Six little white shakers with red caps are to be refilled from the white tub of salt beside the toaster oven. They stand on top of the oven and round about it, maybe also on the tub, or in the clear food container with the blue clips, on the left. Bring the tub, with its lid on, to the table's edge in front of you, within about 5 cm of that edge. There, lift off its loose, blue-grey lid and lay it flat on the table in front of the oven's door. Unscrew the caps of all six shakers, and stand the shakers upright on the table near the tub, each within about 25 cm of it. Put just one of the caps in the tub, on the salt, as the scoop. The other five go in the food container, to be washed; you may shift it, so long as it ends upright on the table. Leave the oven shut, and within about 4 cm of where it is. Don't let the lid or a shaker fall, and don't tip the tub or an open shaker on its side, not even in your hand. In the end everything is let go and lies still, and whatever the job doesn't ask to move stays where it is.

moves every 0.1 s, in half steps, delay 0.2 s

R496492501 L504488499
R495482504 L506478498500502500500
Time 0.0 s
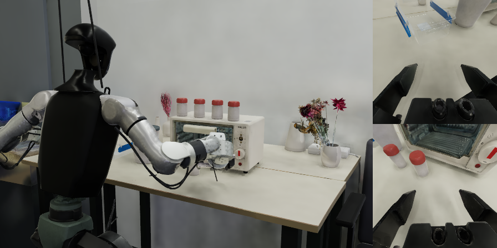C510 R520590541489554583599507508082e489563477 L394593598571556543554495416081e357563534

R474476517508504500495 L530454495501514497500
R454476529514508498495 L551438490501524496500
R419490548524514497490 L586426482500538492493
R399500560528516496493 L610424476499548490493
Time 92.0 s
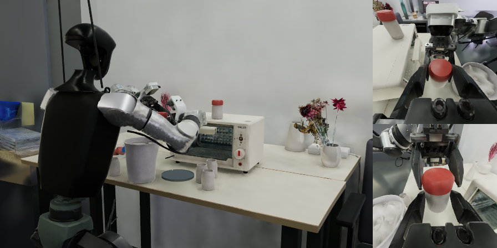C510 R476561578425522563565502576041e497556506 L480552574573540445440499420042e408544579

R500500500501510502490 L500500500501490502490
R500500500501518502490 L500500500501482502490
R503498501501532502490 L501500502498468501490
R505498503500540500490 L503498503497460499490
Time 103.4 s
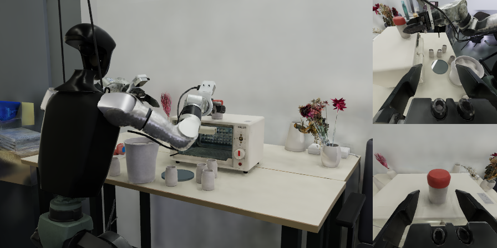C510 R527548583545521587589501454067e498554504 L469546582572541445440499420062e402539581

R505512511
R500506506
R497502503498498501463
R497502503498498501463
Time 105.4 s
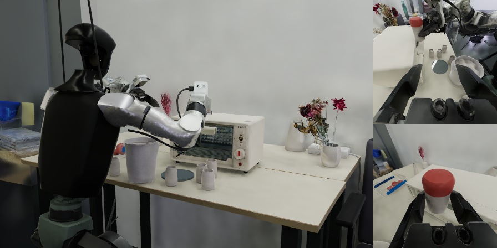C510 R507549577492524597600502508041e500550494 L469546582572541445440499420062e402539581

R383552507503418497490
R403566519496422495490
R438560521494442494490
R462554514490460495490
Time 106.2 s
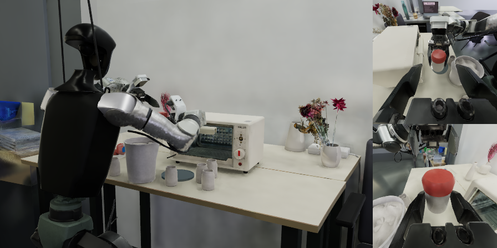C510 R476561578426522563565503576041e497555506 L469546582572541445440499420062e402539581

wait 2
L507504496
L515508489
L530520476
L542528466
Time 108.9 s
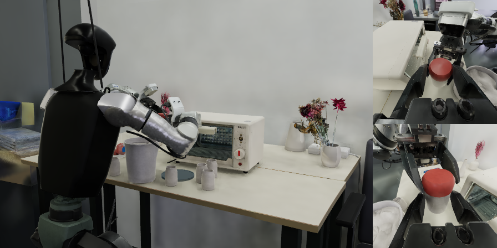C510 R476562579439522576579503562041e497557500 L481554575582542460456499410042e404546580

R504492501502550499490 L498492501499452498490
R502494499502546499490 L496492501499454498490
R502496499501544497490 L496494501497458499490
R501498497499536498490 L496494499497466499490
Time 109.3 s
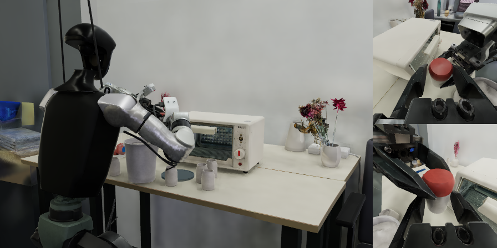C510 R478561579465522591594503535041e495560495 L481553575590542487486500401042e403551578

R501500497499530498490 L496496499497470499490
R499502498500516500490 L495488497498484501490
R497504499500506500490 L495480497498494501490
R499506498 L497474497
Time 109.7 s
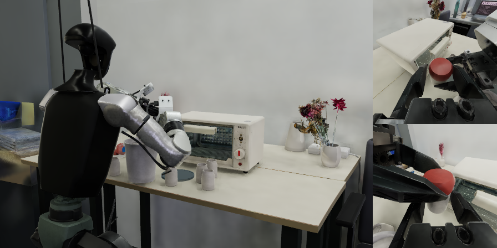C510 R478560579486522597599501514041e493563495 L481552576591541507507500400042e407555576

R501508497 L499474496
R499508498 L500486500
R497504499 L498494507e490488507
L498500507e487492506
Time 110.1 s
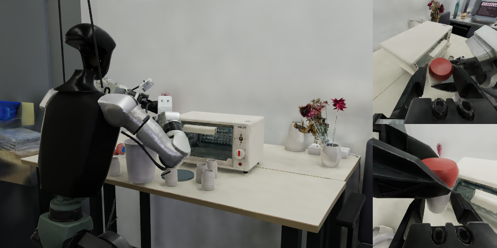C510 R478560579488521597599502512041e493564495 L481548574591541506507501400042e409553577

L501498504
L503498501
L502498506
L500498506
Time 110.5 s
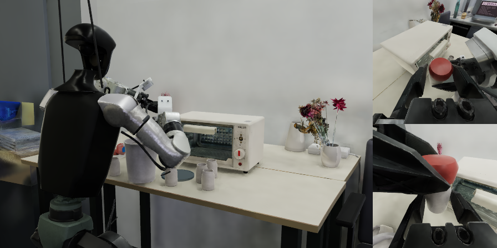C510 R478561579487522597599502512041e493564495 L481548574591542506507500400042e408551577

L499498504
hold
hold
hold
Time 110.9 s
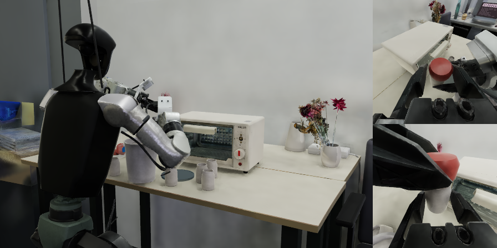C510 R478561579487522597599502513041e493564495 L481547575591542507508499400042e408551577

R509504489 L494500500501502502490
R519506480 L487500500501506502490
R547502448 L473510481503522510490
R564496424504498499490 L463520463505536515490
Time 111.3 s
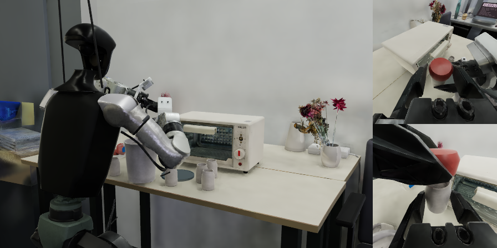C510 R479563577487524596599502513041e492563490 L480547575590542506507499400042e406550578

R576498395506496498490 L456542438510554526490e460468512
R577492382510494497490 L455556416512568532490e466464513
R572504373511496495490 L457566400513576536490
R563514372512496492490 L459570393511580536490
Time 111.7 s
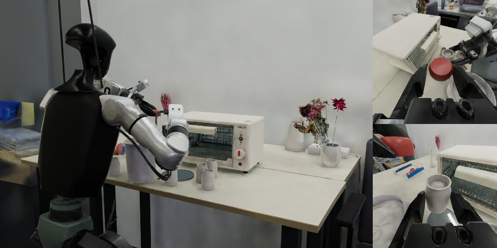C510 R488567562485526595599505514041e490559476 L474551568585551487484502401042e402548579

R541546383512494492490 L465574408512568532490
R527574391508492491490 L473578425510558526490
R511600415504492492490 L486574448505538517490
R500616431499494496490 L498566465505522511490
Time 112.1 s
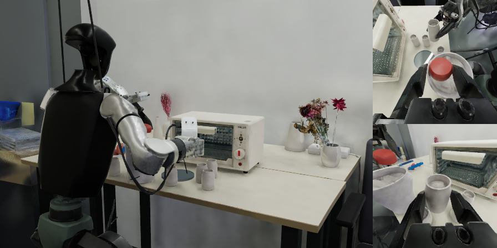C510 R498576538483520596598503517041e478559461 L466564550557569456439500421042e402544580

R495604456 L501546483503508503490
R493584471 L502530493
R495552483 L503514501
R496534489 L503506501
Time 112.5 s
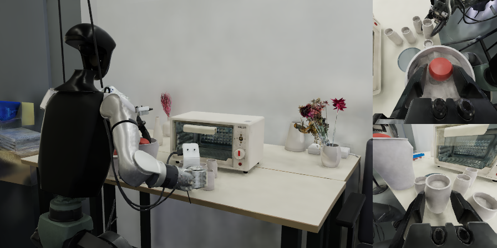C510 R498592530481520596598502519041e471565463 L466573545550572452432498427042e404546580

R498516492
R499508496
R499504496
R499502496
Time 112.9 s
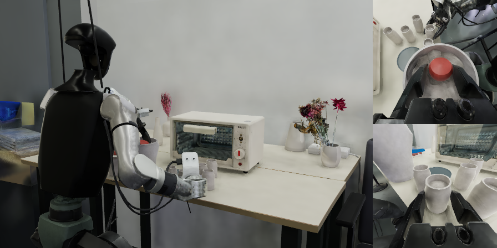C510 R497596529480521596598501520041e471568465 L466574545550572452432499427042e404547579

R499502496
hold
hold
hold
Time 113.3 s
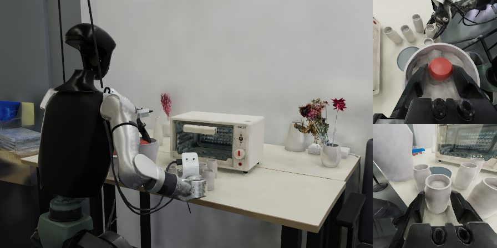C510 R497596529480521596598501520041e471568465 L466574545550572452432499427042e404547579

hold
hold
R502498499500498500521 L500500500501500502514
R500500500500498500521 L500500500501500502509
R500500500500500500515 L498500501501500502506
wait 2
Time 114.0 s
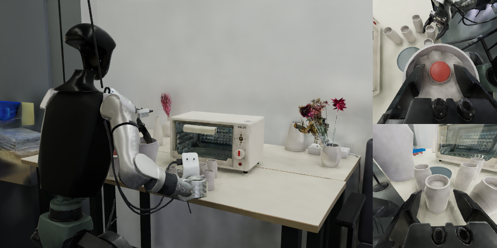C510 R497596528479521596598502521060e471567465 L466574545550572452432499427051e404547579

hold
hold
hold
hold
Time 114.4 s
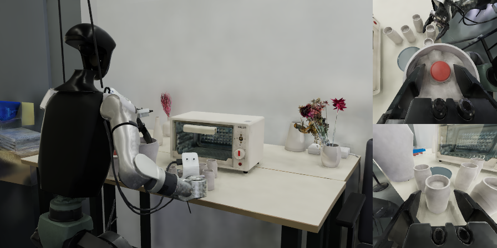C510 R497596529479520596598502521060e471567464 L466574545550572452432499427051e404547579

R502498493 L499490503
R503494489 L497480505
R507478475 L488452514494500495512
R512464463 L479430521491500490512
R520436456499500498507 L473412529485500486523
R528414456501500497507 L472402525481504481516
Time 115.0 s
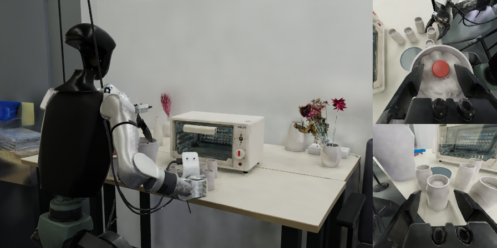C510 R497595526480521596598502521060e471566463 L465569547551572452433499426058e403544580

R539396463502500499514 L477422522484504482513
R548392473504502499511 L484442517486502483505
R543412484504502499510 L494470506491502490500
R537434491 L499486503494502495500
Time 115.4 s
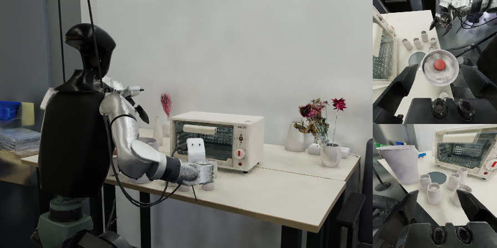C510 R502582518479523595598502521074e472557457 L460555552557563447432499427079e395539581

R524464495 L499496498
R515482495
R509494495
R507496496
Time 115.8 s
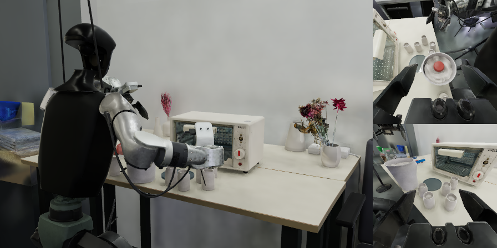C510 R506572517479521595598502521081e475551455 L459552553558559444431499427081e393539581

R507496496
R507496496
R503498497
hold
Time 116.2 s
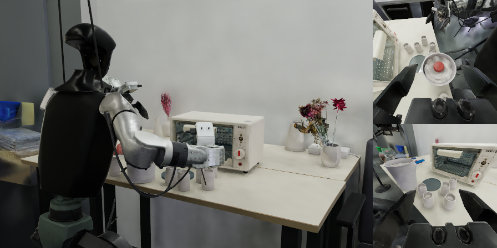C510 R507571516480521596598501520081e475551455 L459552553558559444431499428081e393539581

hold
hold
hold
hold
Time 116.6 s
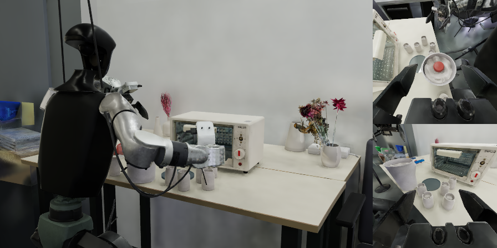C510 R508571516480521596598501520081e475551455 L459552553558559444431499428081e393539581

hold
hold
hold
hold
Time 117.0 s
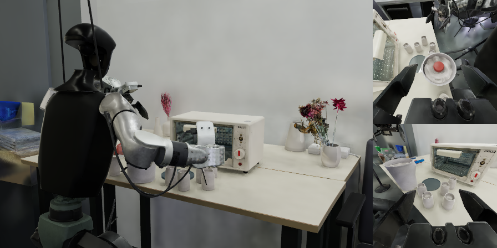C510 R508571516480521596598501520081e475551455 L459552553558559444431499428081e393539581

hold
hold
hold
hold
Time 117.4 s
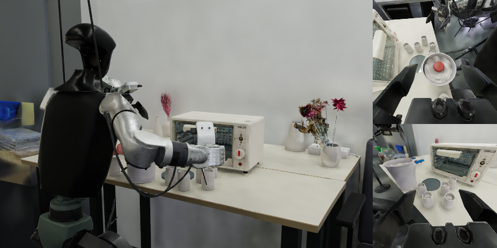C510 R508571516480521596598501520081e475551455 L459552553558559444431499428081e393539581

hold
hold
hold
hold
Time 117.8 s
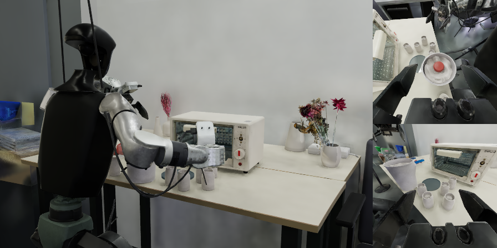C510 R507571516480521596598501520081e475551455 L459552553558559444431499428081e393539581

done
